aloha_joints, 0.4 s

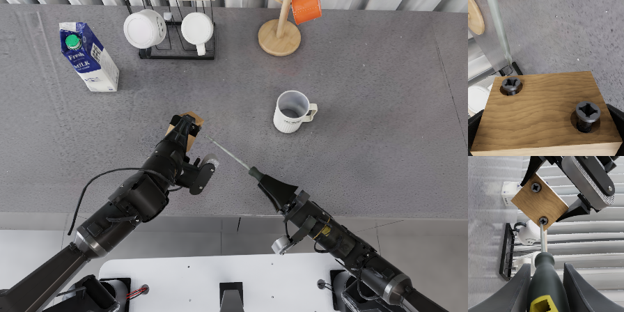R joints 36 61 -12 -19 -45 -74, 214 -80 169, 66 75 2, 1 -3 100, 27. L joints -44 78 -63 35 43 61, 321 102 172, 73 -14 -67, -54 47 -69, 88. Camera 66 1 789, 33 -2 -94, -3 -100 1
[-0.767, 1.358, -1.104, 0.608, 0.746, 1.062, 0.89, 0.628, 1.057, -0.214, -0.325, -0.783, -1.286, 0.27]

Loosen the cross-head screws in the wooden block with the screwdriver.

[-0.767, 1.355, -1.112, 0.609, 0.747, 1.058, 0.47, 0.577, 1.067, -0.223, -0.390, -0.792, -0.570, 0.00]
